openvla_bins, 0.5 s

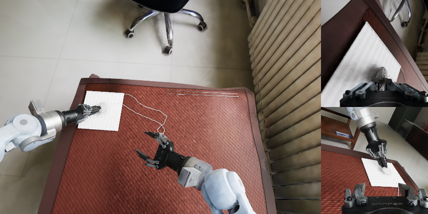R -66 115 692, -76 -32 57, 37 -93 -3, 65. L -248 5 849, 55 -22 81, 58 -60 -55, 10. Camera 801, 0 -41 -91

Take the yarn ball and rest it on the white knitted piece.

128 128 128 128 128 128 163 117 134 116 128 129 128 76
